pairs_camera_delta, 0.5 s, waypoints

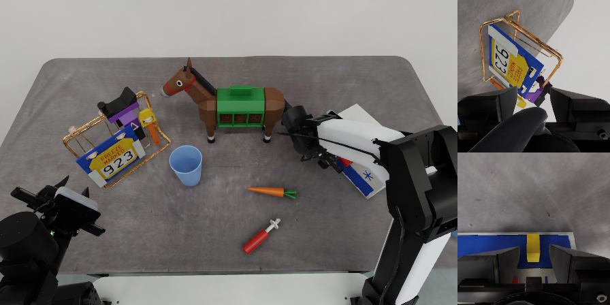R 279 -4 771, 55 9 83, -53 -73 43, 38. L -324 71 564, -13 -60 79, -61 -58 -54, 42. Camera 695, 0 -52 -85

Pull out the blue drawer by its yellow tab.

R: position x=-8 y=+7 z=-1 rotation rx=-0.9 ry=-0.3 rz=+0.3 grip=-38 | L: position x=+0 y=+0 z=+0 rotation rx=-0.1 ry=-0.1 rz=+0.0
